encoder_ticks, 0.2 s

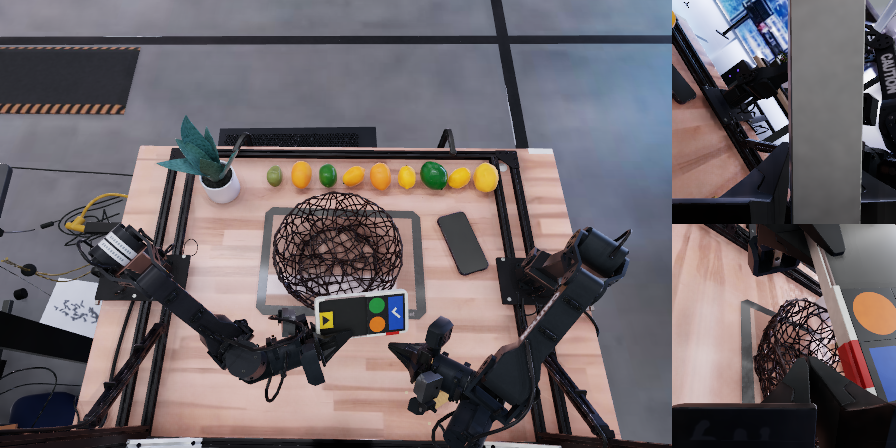R joints 51 105 78 -41 68 22, -198 -96 223, 47 81 -35, 75 -15 65, 0. L joints -37 109 61 50 -58 -56, -177 -2 250, 34 -94 1, -52 -18 83, 13. Camera -308 14 1038, 41 1 -91, 1 -100 0
2630,3241,2939,1582,2819,2302,0,1623,3291,2737,2615,1391,1411,13

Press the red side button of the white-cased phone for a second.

2628,3235,2935,1587,2817,2294,0,1623,3291,2736,2615,1391,1411,0
